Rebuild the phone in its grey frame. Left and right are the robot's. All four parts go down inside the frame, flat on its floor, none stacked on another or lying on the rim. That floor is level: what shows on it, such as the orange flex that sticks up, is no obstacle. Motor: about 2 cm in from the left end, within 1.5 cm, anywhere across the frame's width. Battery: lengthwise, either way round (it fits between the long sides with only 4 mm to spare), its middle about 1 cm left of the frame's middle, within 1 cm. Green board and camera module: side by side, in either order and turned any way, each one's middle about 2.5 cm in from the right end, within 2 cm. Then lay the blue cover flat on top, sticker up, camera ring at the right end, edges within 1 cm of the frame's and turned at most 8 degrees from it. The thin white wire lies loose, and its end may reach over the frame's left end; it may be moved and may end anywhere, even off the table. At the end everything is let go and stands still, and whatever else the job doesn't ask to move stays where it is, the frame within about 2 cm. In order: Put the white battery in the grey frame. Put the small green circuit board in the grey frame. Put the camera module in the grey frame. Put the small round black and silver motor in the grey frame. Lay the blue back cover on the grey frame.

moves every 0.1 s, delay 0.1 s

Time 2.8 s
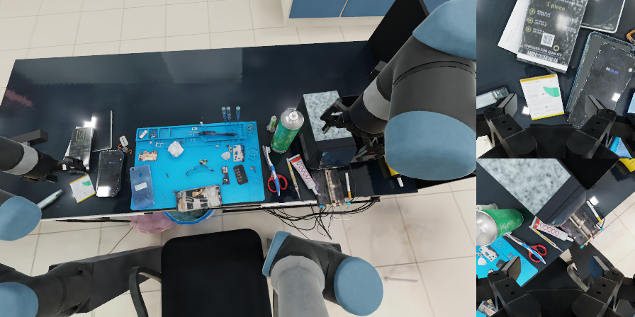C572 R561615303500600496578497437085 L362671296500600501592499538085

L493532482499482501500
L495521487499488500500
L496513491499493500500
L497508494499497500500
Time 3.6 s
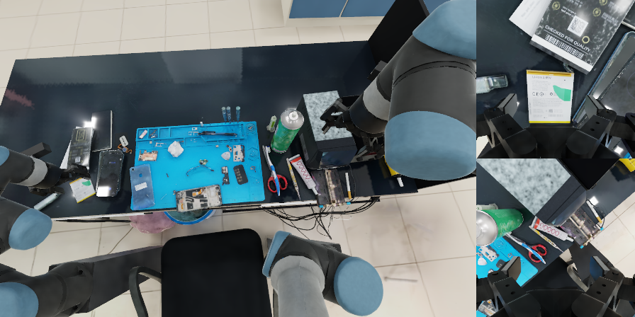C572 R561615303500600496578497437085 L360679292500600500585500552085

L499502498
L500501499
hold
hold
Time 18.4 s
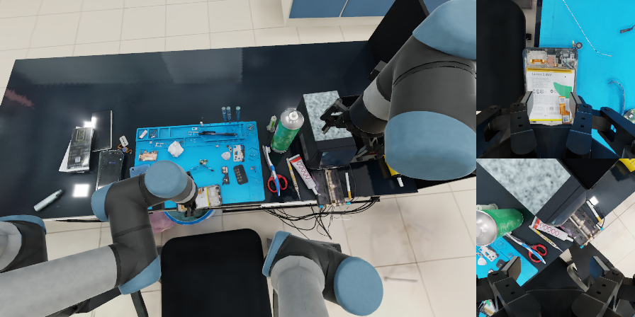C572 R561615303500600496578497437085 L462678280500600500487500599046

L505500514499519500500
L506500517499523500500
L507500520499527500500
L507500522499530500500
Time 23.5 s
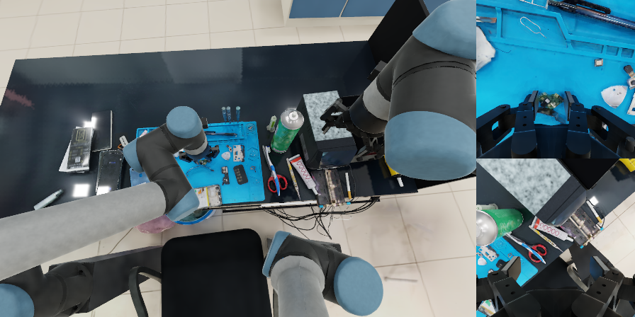C572 R561615303500600496578497437085 L467683315500600499598500518032

L500494500500500500468
L500492500500500500468
L500482500
L500473501
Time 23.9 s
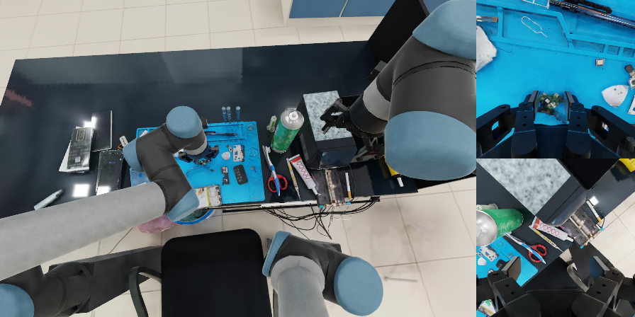C572 R561615303500600496578497437085 L467683314499600499598501518032

L501474501
L502478502
L502485502
L502489502
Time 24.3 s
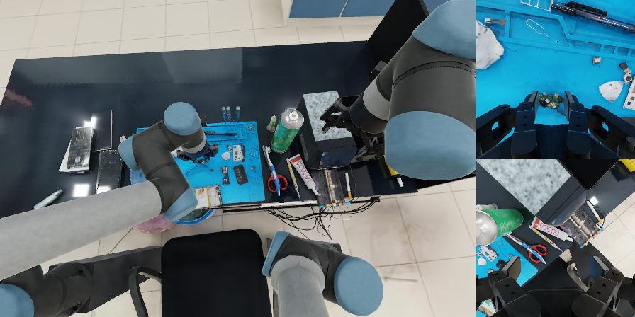C572 R561615303500600496578497437085 L467678314499600499598501518032

L502492502
L502493502
L502494502
L502496501
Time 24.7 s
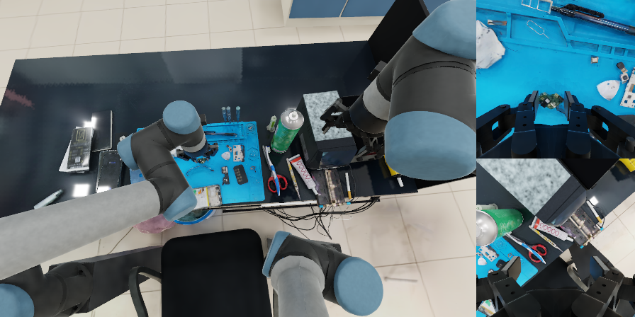C572 R561615303500600496578497437085 L467677314499600499598501518032

L501498501
hold
hold
hold
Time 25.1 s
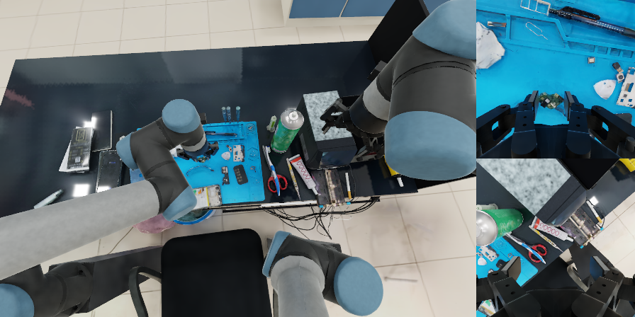C572 R561615303500600496578497437085 L468676315500600500598500518032

hold
L500502498500499500490
L504502491500496500490
L508502481500491500490
L513503468500485500490
L517503457500479500490
L520504447500474500490
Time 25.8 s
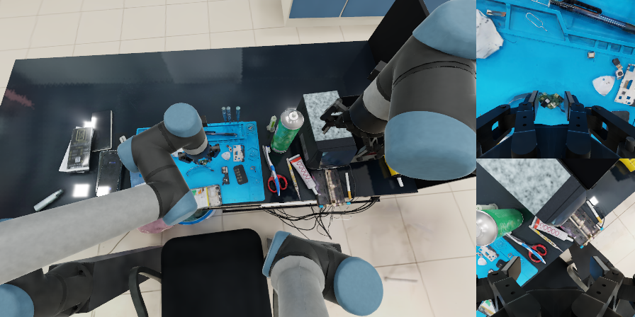C572 R561615303500600496578497437085 L470676310500600500596500526032

L521504440500471500490
L520505435500469501490
L518505434500468501490
L515505437500469501490
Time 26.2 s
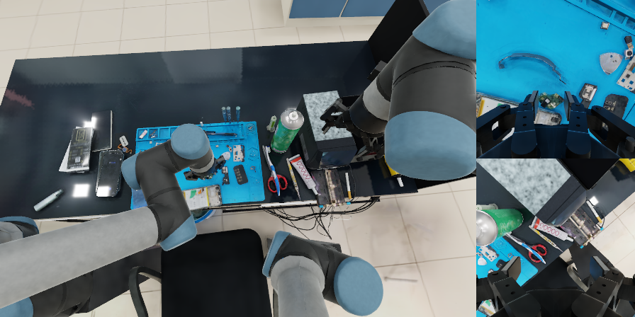C572 R561615303500600496578497437085 L475677296500600500587500549032

L512505443500472501490
L509504452500476500490
L505503464500482500490
L503503476500489500490
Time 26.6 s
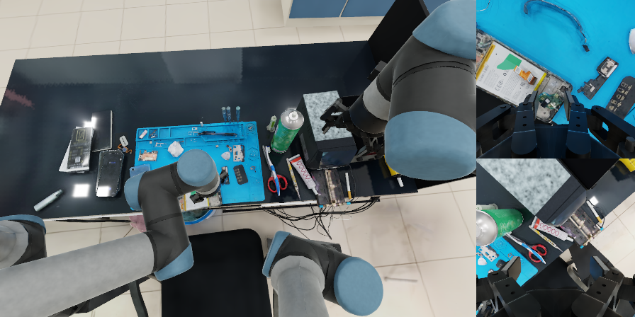C572 R561615303500600496578497437085 L478678283500600500574500567032

L501502485500493500490
L499502492500497500490
L499501495
L498501497
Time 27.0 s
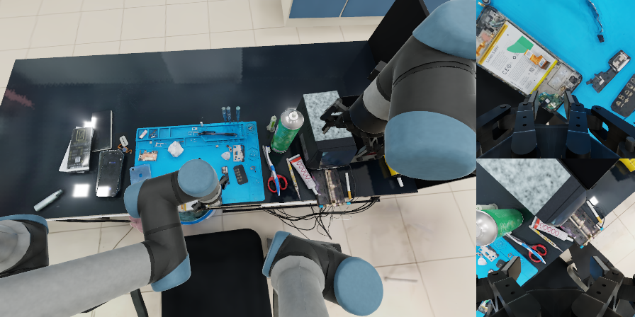C572 R561615303500600496578497437085 L479678280500600500570500571032

L499501498
L499501499
hold
hold
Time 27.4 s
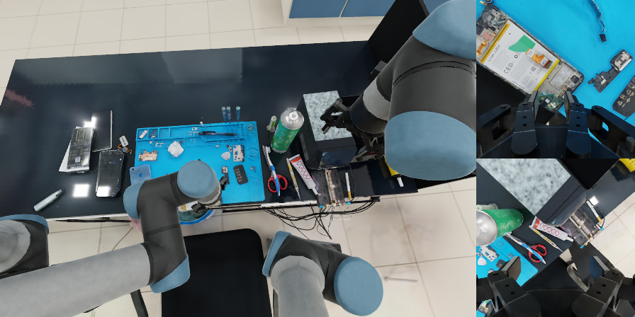C572 R561615303500600496578497437085 L478678279500600500570500571032

hold
L500503500
L499506499
L499506499
L499507499
L500508500
L500508500
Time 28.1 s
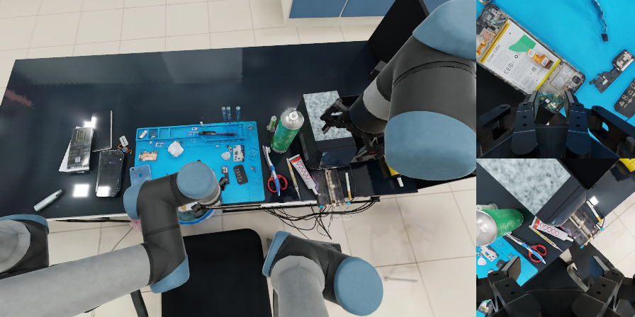C572 R561615303500600496578497437085 L478679279501600500570500571032

L500507500
L500506500
L499505500
L499504500500500501514
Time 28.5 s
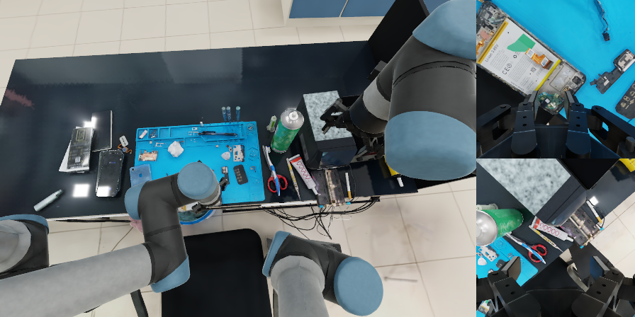C572 R561615303500600496578497437085 L478680279501600500570500571032

L499503500500500501505
L500502500500500501514
L500501500500500501514
L500500501500500500514
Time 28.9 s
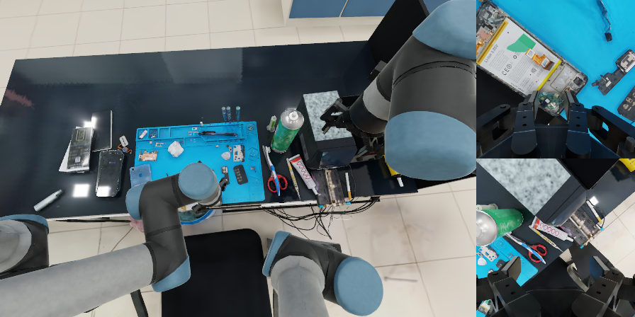C572 R561615303500600496578497437085 L478681279500600500570500571040

L501498501500500500507
L501494501
L501491501
L501487501500500500476
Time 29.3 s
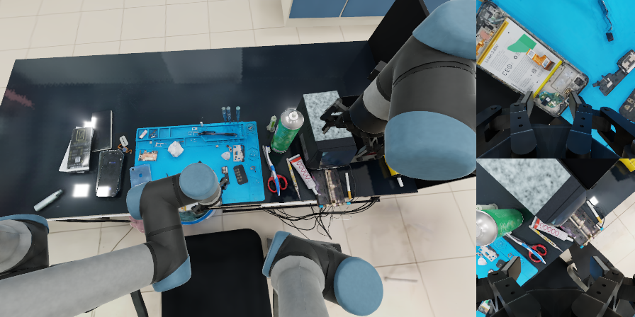C572 R561615303500600496578497437085 L478681279499600499570501571046

L501483501500500499476
L501485501501500499476
L501488501
L501491501501500499487
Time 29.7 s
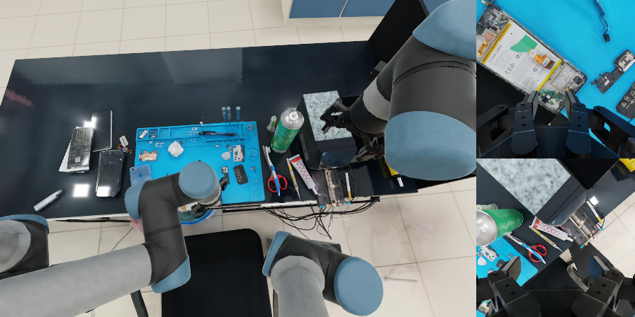C572 R561615303500600496578497437085 L478678279499600499570501571023

L501494501
L501495500
L501496500
L501497500
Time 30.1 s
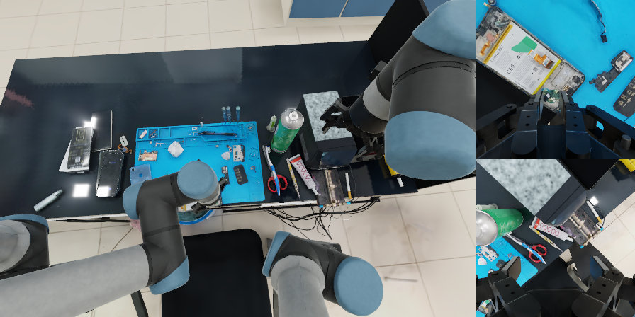C572 R561615303500600496578497437085 L478677279500600500570500571022

hold
hold
hold
hold
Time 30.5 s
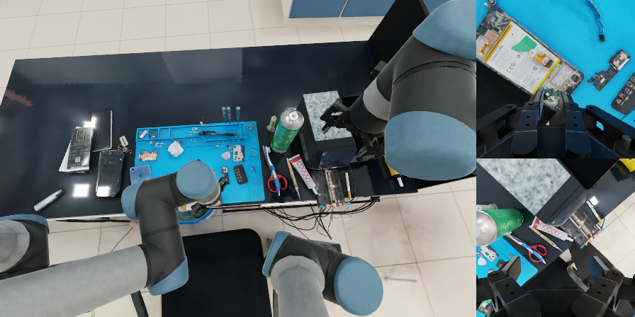C572 R561615303500600496578497437085 L478676279500600500570500571022

hold
L505501509
L517500534499502500500
L530500570499504500500
L538502607499507500500
L537505634499508501500
L527506611500507501500
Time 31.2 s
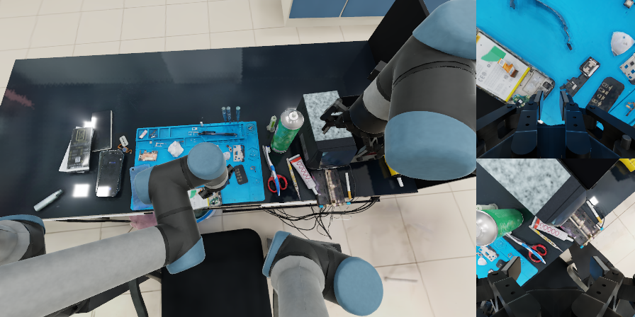C572 R561615303500600496578497437085 L486676296500600500573500568022

L518509610500506501500
L509509588500505500500
L503509563499503500500
L500507541
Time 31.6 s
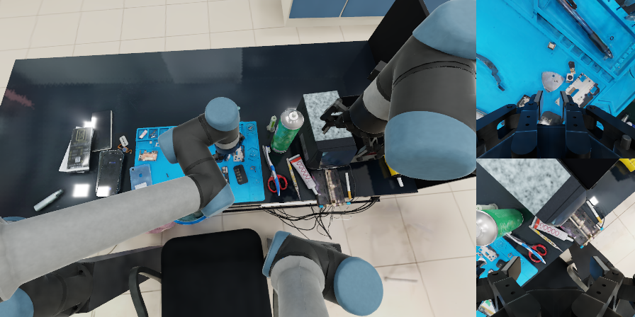C572 R561615303500600496578497437085 L491677321500600500576500565022

L499506522
L498505511
L499504505
L499504502
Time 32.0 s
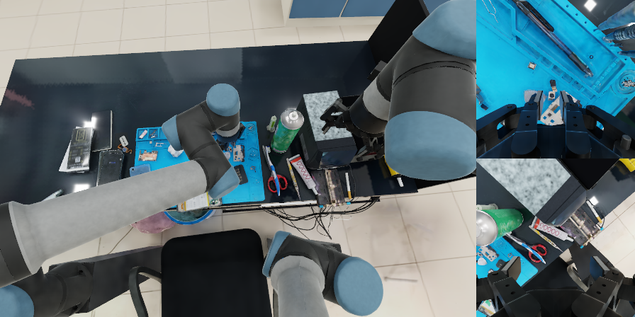C572 R561615303500600496578497437085 L491677327500600500577500564022

L499504500
L499503499
L499502499
hold
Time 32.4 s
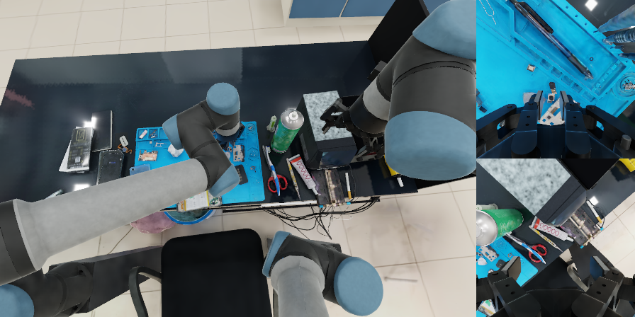C572 R561615303500600496578497437085 L491678327500600499577500564022

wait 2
L501503499501505500500
L503507498501509500500
L503506499501509500500
L503508499501507501500
L502509499500504501500
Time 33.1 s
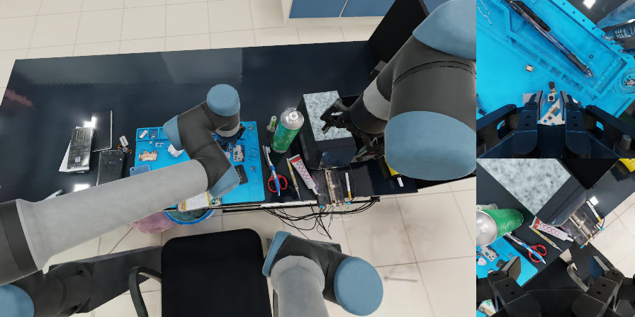C572 R561615303500600496578497437085 L492679327500600500580500560022

L501509499
L501508500
L501506500
L501505500
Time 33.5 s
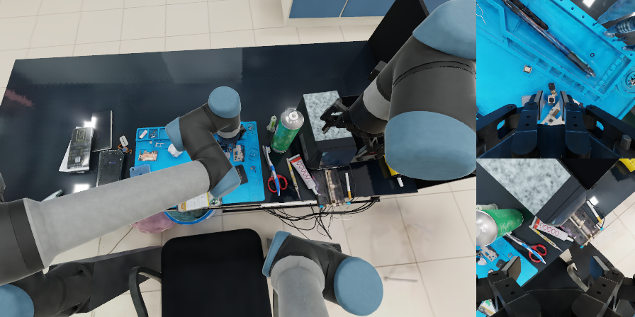C572 R561615303500600496578497437085 L492682326500600499581501558022

L501503500
L501502500
hold
hold
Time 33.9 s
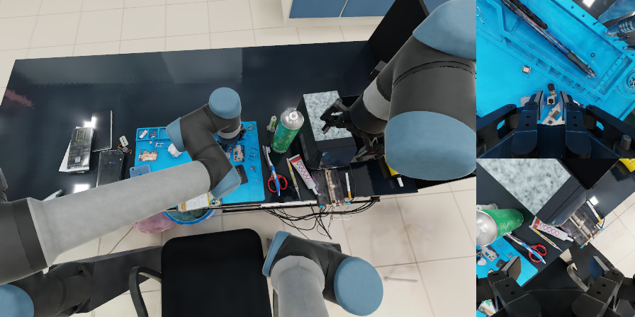C572 R561615303500600496578497437085 L492682327500600499581501558022

L501501500501501500478
L500501500501501500478
L500500500501500500478
hold
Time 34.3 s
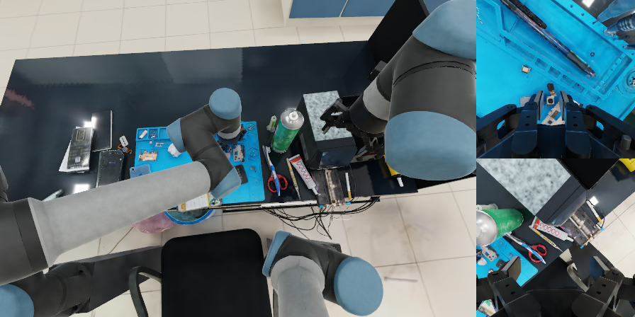C572 R561615303500600496578497437085 L492682327500600500582500558013

L499500500500500500487
L499499500500500500487
L499497500500500500487
L499495500
L499485500
L499476500
L500476500
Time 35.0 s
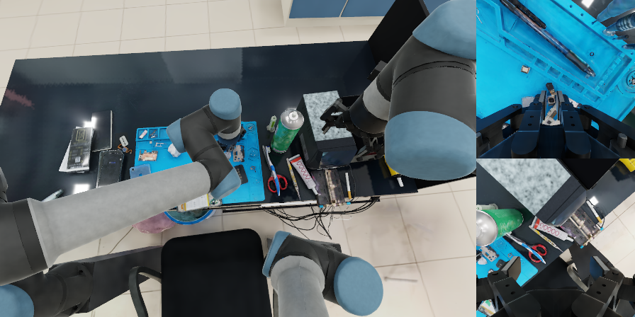C572 R561615303500600496578497437085 L492682326499600500582501558013

L501479500
L501484501
L501489501
L501491501
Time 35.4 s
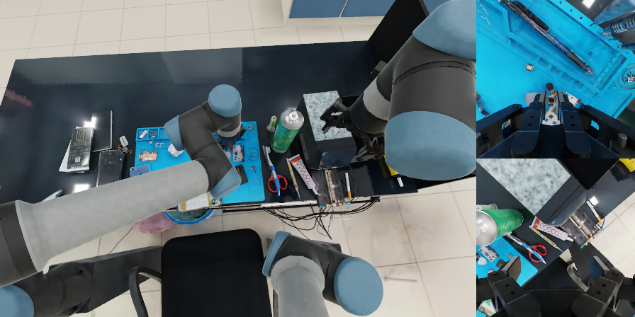C572 R561615303500600496578497437085 L491678326499600500582501558013

L502492501
L502493502
L501495501
L501497501
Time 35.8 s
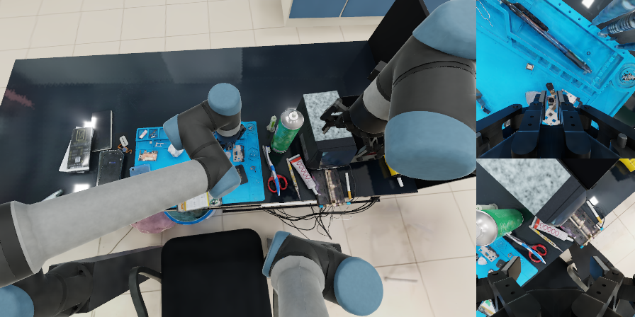C572 R561615303500600496578497437085 L492677326500600500582500558013

hold
hold
hold
hold
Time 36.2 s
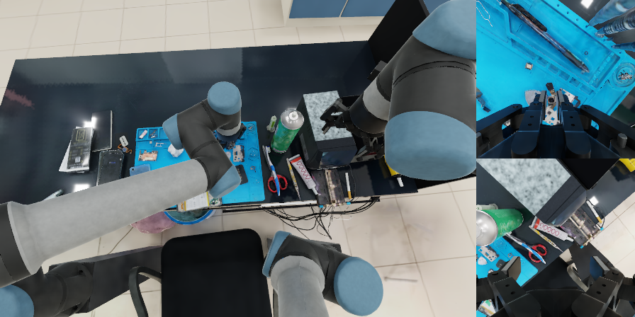C572 R561615303500600496578497437085 L492676326500600500582500558013

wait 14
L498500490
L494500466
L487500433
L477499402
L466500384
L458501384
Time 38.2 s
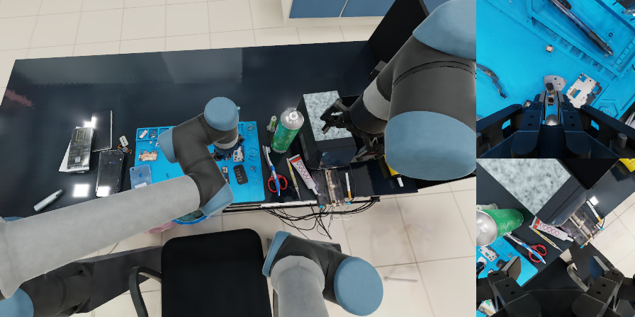C572 R561615303500600496578497437085 L488677310499600500581501558013

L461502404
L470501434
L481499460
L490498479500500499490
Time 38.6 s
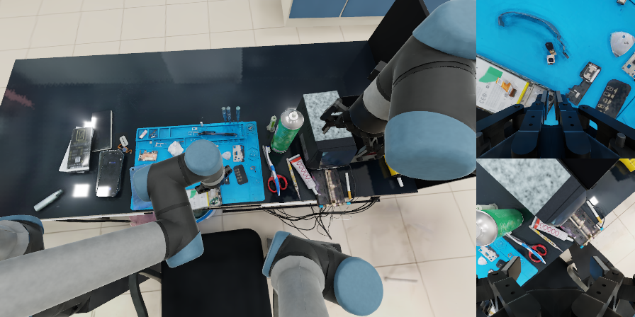C572 R561615303500600496578497437085 L479678288499600500581501558003

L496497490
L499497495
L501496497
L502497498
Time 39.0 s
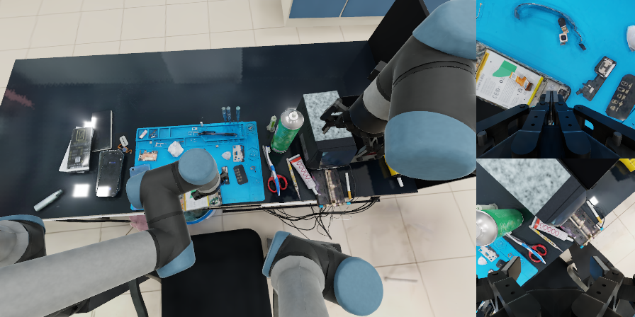C572 R561615303500600496578497437085 L478678286499600500581500558001

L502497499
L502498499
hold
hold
